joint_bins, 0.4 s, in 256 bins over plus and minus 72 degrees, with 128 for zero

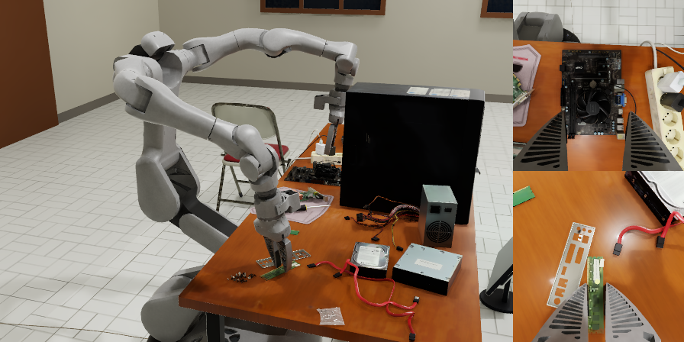R joints 16 -62 -124 -86 46 -34 46, 555 -336 19, 12 21 -97, 88 -47 1, 29. L joints -27 25 164 -38 73 -79 47, 497 447 125, -14 -1 -99, -6 100 0, 102. Camera 970 -1662 807, -33 88 -34, 94 35 0

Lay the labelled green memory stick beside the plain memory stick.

128 128 128 128 128 127 128 48 128 128 128 128 128 128 128 218
